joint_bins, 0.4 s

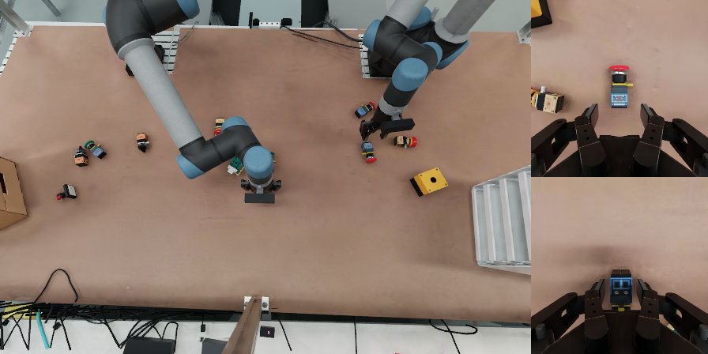R joints -148 -39 66 -118 -90 32, 588 2 32, 0 0 -100, 0 -100 0, 42. L joints -220 -92 138 -142 -83 -48, 398 404 93, 15 3 -99, 15 -99 0, 56. Camera 835 35 937, -31 -2 -95, -2 100 -2

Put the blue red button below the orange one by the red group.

126 116 129 139 128 126 127 130 142 132 109 128 128 169
